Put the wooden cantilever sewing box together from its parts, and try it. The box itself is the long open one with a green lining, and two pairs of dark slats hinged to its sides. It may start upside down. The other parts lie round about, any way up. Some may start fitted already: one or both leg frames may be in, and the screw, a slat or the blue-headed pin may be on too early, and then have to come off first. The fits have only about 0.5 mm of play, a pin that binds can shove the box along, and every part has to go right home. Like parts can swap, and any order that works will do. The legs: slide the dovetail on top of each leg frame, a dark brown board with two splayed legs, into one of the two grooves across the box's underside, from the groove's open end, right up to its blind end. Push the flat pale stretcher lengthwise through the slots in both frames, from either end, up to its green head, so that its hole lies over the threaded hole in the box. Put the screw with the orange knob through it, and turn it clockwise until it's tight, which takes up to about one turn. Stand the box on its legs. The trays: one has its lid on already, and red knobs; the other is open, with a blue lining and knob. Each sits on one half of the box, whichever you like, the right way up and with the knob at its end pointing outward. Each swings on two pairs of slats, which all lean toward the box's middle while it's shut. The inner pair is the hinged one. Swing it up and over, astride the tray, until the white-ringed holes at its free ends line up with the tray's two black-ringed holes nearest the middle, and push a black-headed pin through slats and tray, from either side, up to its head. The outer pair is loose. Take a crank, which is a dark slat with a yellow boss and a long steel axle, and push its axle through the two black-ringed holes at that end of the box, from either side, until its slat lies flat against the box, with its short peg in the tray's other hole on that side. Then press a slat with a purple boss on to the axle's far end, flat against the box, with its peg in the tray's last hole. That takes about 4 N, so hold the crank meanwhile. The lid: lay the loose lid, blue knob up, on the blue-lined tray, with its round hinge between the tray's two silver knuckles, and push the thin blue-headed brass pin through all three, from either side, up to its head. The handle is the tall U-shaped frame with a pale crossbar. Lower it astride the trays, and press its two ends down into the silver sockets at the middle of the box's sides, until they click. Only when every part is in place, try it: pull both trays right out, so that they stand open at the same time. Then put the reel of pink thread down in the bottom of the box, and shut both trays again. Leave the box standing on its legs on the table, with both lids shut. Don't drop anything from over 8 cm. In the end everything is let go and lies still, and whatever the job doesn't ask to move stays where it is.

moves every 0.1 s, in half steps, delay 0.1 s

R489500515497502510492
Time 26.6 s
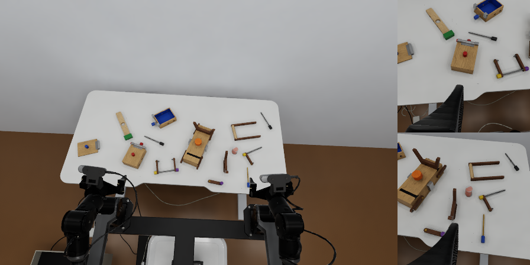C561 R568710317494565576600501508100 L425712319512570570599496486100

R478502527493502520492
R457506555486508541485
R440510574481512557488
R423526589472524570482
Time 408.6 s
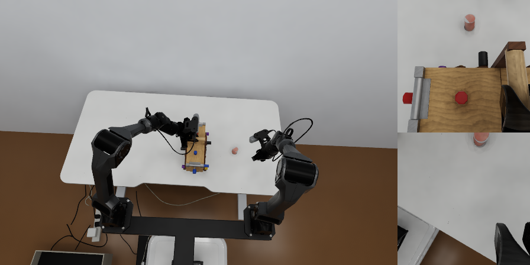C561 R579752355484598511588509546020 L505745374562579497495500400016

L489532487494500506490
L489532487494500506490
L489532489494500506490
L489532489494500506490
L489532487494500506490
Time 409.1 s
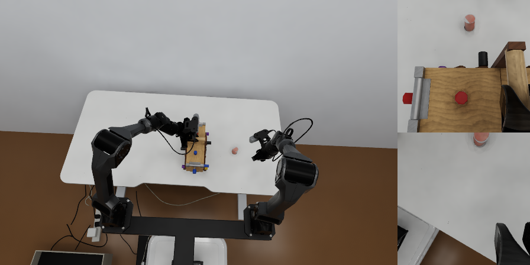C561 R579752355484598511588509546020 L505745374562578497495500400016

L487532489494500506490
L494516494496500504490
L500500500500500500490
L500494502502500498490
L502488504
L502484506504500498490
L504480508
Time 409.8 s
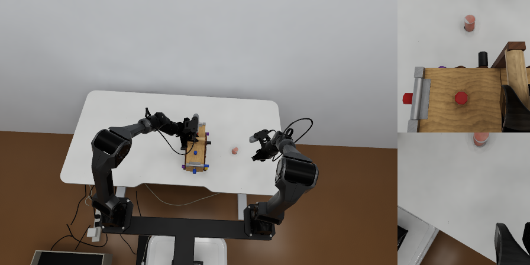C561 R579752355484598511588509546020 L505745374562578497495500400016

L502482508
L502482508
L502482508
L504482508
L502482508
L502482508
L502484508
L502486508
L502486506
L502488506
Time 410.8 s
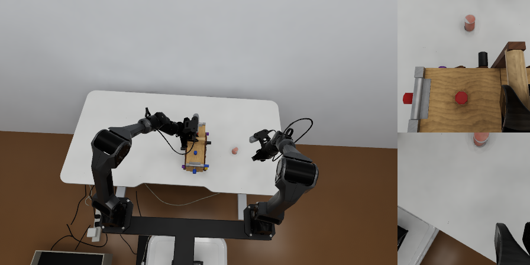C561 R579752355484598511588509546020 L505745374562578497495500400016

L502488506
L502488506
L500494502502500498514
L498500500500500500514
L498500500500500500511
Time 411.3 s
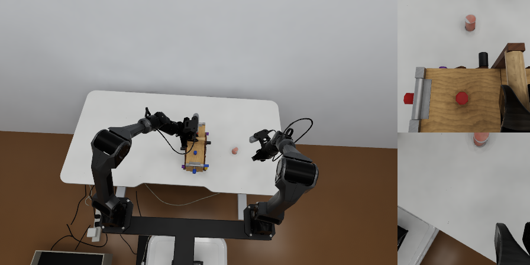C561 R579752355484598511588509546020 L505743375563578498495502400022

L495522490494500502500
L491538484490500505500
L491538482490500505500
L491540482490500505500
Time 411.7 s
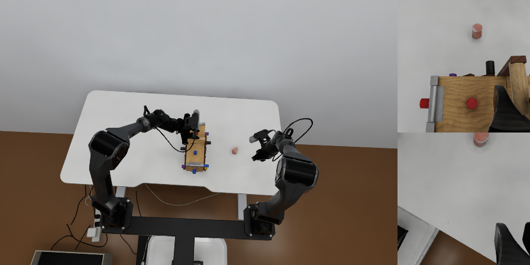C561 R579752355484598511588509546020 L506739377564577501495506400028

L491540484490500505500
L491538484490500507500
L491532486490500505500
L493524490492498504500
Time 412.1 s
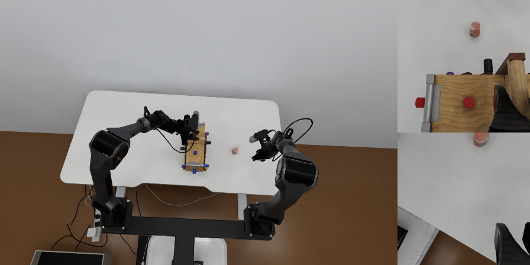C561 R579752355484598511588509546020 L505741376564577500495504400028

L496514494
L498506496
hold
hold
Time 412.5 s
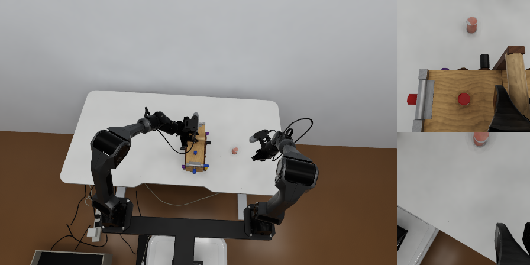C561 R579752355484598511588509546020 L505743375563578498495501400028

hold
hold
R496482502500504500508 L492488500
R492464504502506500508 L482480499
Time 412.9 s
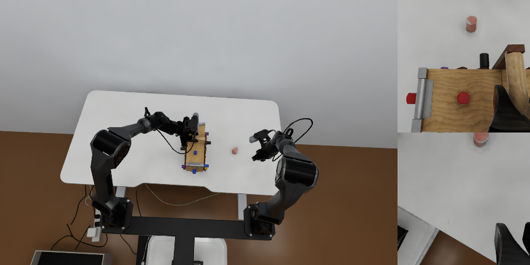C561 R579752355485598511589509545024 L504744374562578498495501400028

R479428511506510500516 L465462490510506507500
R469400520508512500513 L455446481519512513500
R440384531510516499518 L462452462537524524500
R418382541510520499512 L473466447550534533500
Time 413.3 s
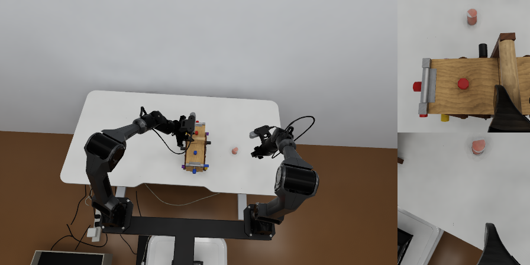C561 R575742357485598514591508540042 L499739373558582501492507401028

R391402552510522499522 L486482439562542535500
R377422559512524499516 L493488442568544532500
R365450564512524497524 L497488444570548526500
R362470568510526497516 L499486446569550520500
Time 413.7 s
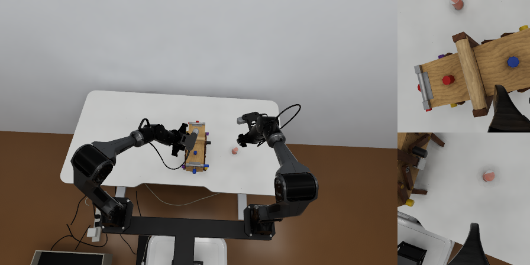C561 R557727366488597521595505530069 L495738363543589515465532412028

R362486568510526497524 L501486446569554514505
R362494570512526499516 L503484444569558508505
R362506570512526499511 L505490440564562502505
R362516570512524499500 L506494436560566499500
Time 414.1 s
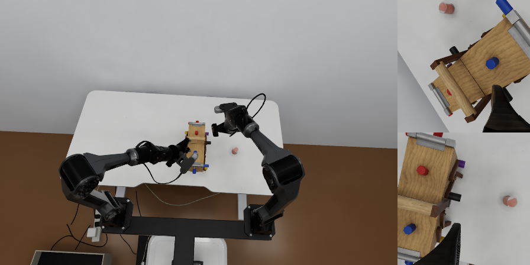C561 R531727378493596528599502516097 L494738352542583535435555448034

R370542566512524499500 L509506453550560497500
R416532541508516500500 L514514457534554494500
R422546541510516499500 L515536451526562495500
R432560540512516499500 L516568459507562490500
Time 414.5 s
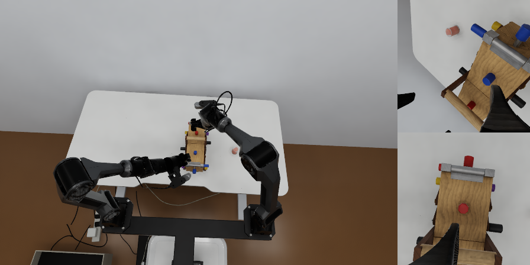C561 R515735386498595531600500505099 L494741344555575537424563485035

R434578542514518501500 L512592471493562486500
R450572529512514501500 L515576481483548483500
R463556522510510503500 L515552485481536481500
R477522517510506503500 L516518497489520485500
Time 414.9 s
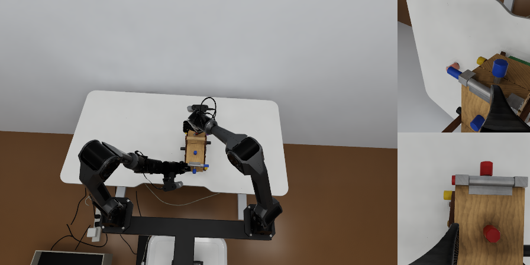C561 R507750389503594534600498495099 L494757340566574514425567502035

R483500515508500504500 L514500503495510488500
R485488511506498504500 L510494505500504494500
R486488509506498502500 L508494506
R488488509504498502500 L508494508
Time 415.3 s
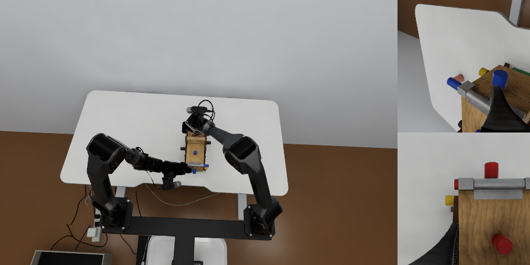C561 R507752390503593536600499494099 L495758339569572510428569503035

R488488507 L506494508
R490490505 L506494506
R494494502 L504496502
R496496502
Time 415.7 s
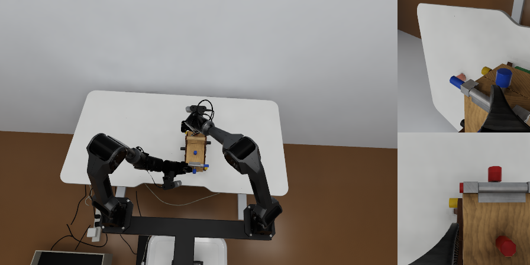C561 R506751391502593537600500494099 L496757340570571510429570504035

hold
hold
hold
hold
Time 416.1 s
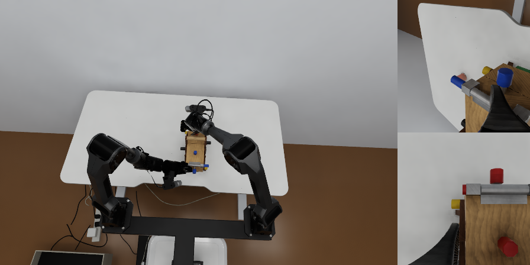C561 R505750391502593538600500494099 L496757340570571510429570504035

R502512504 L508508504
R500524508 L518518505
R501540516 L530528506
R501550522 L540536506
R499546524 L540532504
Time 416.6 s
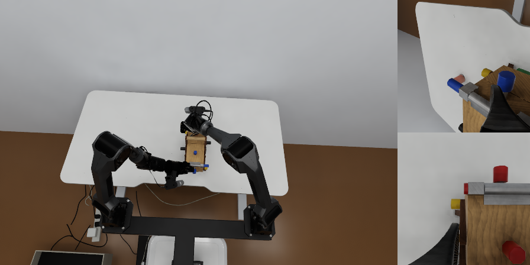C561 R504754392503593537600499495099 L499760341570571509428570503035

R503540524 L536528502
R503522518 L522516501
R503508512 L512506499
R503500510 L506500498
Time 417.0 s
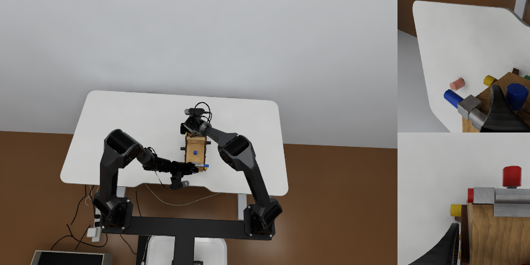C561 R504761394503593536600499496099 L503765342570571510428570502035

R502498508 L504500496
R502498508 L504500496
R504500506 L504500496
R502500504 L504500496
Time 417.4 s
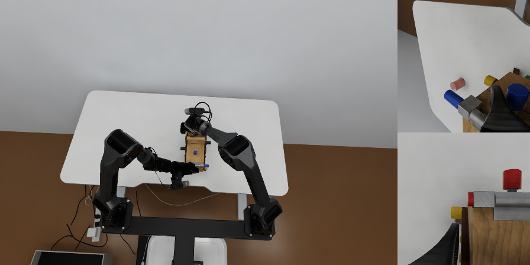C561 R504760395502593537600499496099 L504765342570571510429570503035

hold
hold
hold
hold
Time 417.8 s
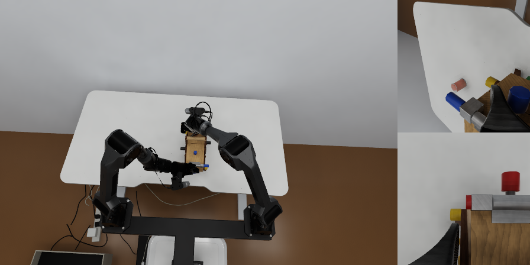C561 R505760395502593537600500495099 L504765342570571510429570504035

R500500500500500502460 L500500500500500500465
R500500498500500502460 L500500500500498500465
R500500498500500500460 L500500500500500500480
R498502496500500500460 L498500500500500500485
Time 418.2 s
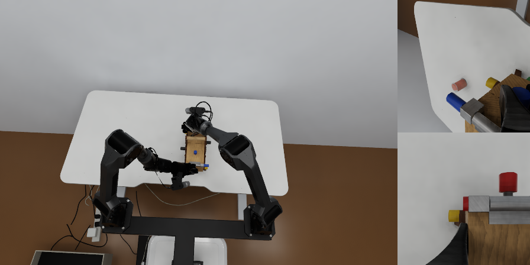C561 R505760396502593538600500495084 L504765342570571510429570503017

R498502496500500500460 L498500500500500500485
R500500498500500500460 L498500500500500500485
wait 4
R502498504 L498496494
R502494508 L497494490
R501488516 L497488482
R499482524 L499482474
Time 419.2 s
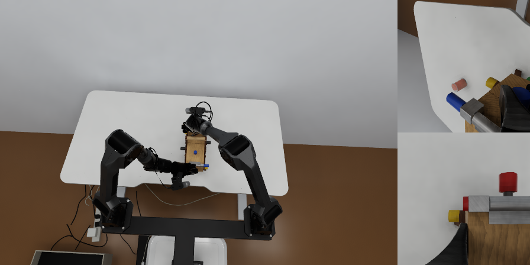C561 R505760396502593538600500495084 L504765342570571510429570503017

R500478534 L500480468
R500474542 L500480464
R503478548 L500484460
R503482548 L498488458
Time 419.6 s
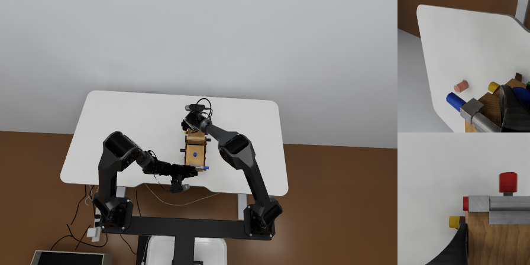C561 R505758399502593537600499496084 L504762338570570510429570503017

R503490546 L498492458
R500496540 L497496456
R500500538 L497500456
R500504536 L497504456
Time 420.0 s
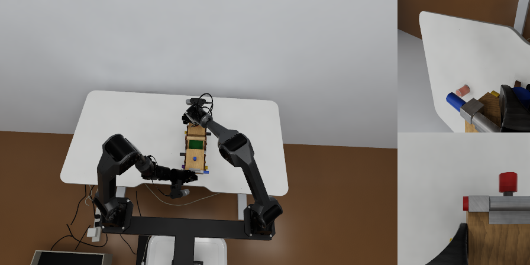C561 R505757407502592538600500495084 L504761332570570511429570504017

R502508532 L498506462
R500510528 L498510464
R499510522 L498512472
R501510516 L497512478
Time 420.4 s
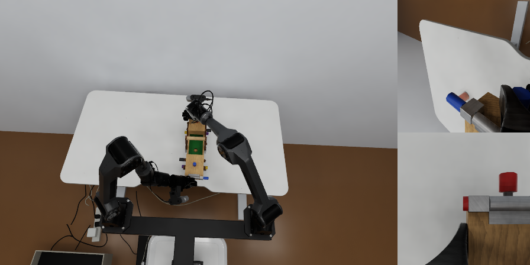C561 R506758412502592539600500495084 L503763325570571510429570504017

R501508512 L497510482
R500506508 L497510484
R500506506 L499510486
R500506504 L499508488
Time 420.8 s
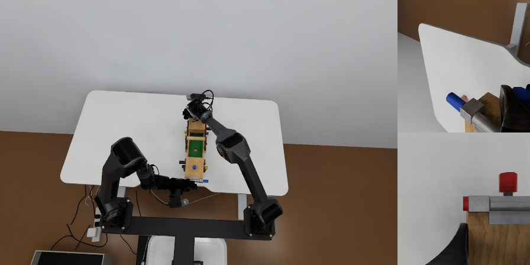C561 R506760415502592539600500495084 L503764323570571510429570504017

R500504502 L500506492
L500502496
hold
hold
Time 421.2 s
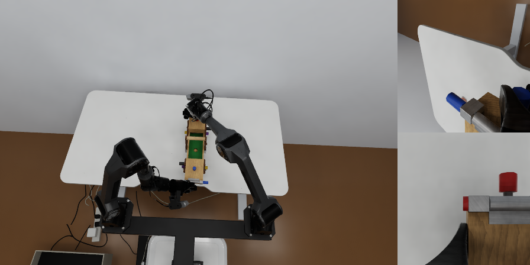C561 R506760415502592538600500495084 L503765322570571510429570504017

hold
hold
hold
hold
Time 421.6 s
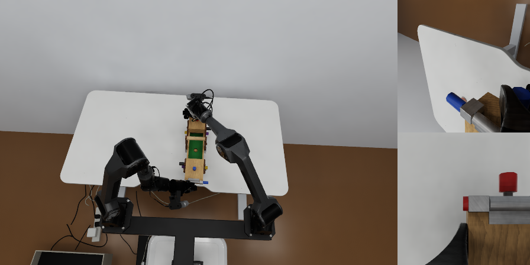C561 R506760415502593537600500495084 L503765322570571510429570504017

hold
hold
R498500500502500500514 L500500500498500500514
R498500500502500500514 L500500500498500500514
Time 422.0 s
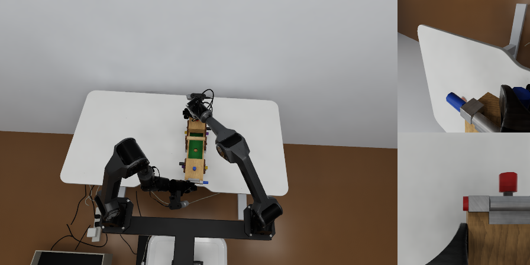C561 R506760415502593537600500495084 L503765322570571510429570504018

R500500500500500500512 L500500500498500500511
hold
hold
hold
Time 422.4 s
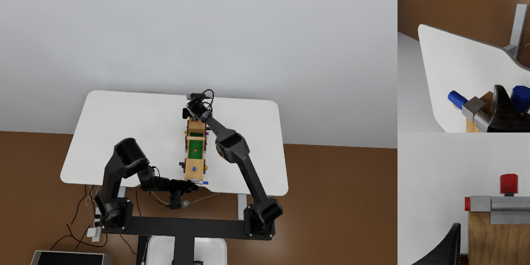C561 R505761416501593538600500495096 L503765322570570510429570503029

hold
hold
hold
hold
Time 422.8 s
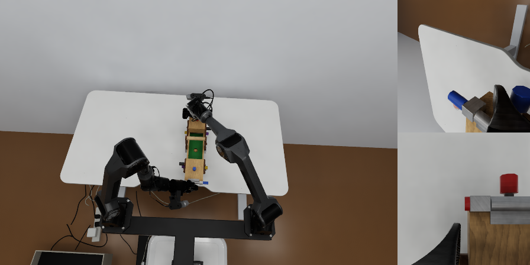C561 R506761416501593538600500495096 L503765322570570510429570503029

hold
hold
hold
hold
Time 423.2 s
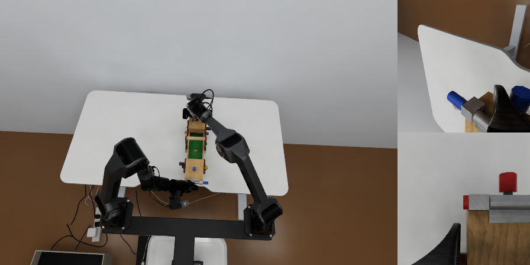C561 R506761415502593537600500495096 L503765322570571510429570503029

hold
hold
R500486494 L492492500
R499472488 L484484499
R501442478500494500500 L472468496
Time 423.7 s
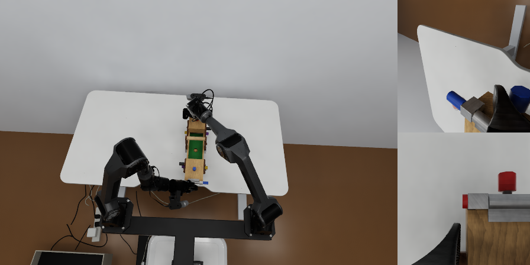C561 R506760415502593537600500495096 L503765322570571510429570503029

R502416470500490498500 L459460492
R541416448491464490500 L461462490
R576428428483438483500 L469470492
R609460414477418477500 L482482495
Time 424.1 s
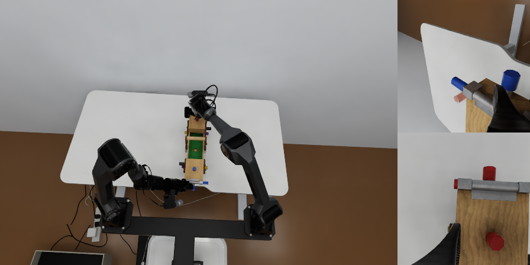C561 R510748409501594534600496506096 L497759321570570510429570503029

R634484418477412477500 L492492496
R640496422477410477477 L496496498
R638500420477410477477
R634510422479408477464
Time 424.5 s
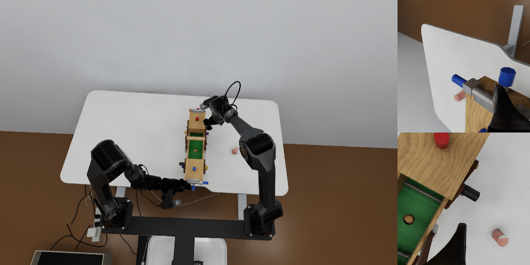C561 R533744394502598519585489552080 L496757321570571510429570503029

R632522424479408479475
R599572444479408479488
R568614464477410477500
R533634488479416479500
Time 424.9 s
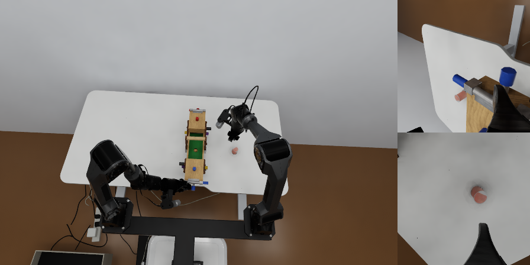C561 R555751381508600505543492590051 L496757321570570510429570504029

R514640499481422479500
R502612506485438485500
R498588506489452489500
R496550506496470492500
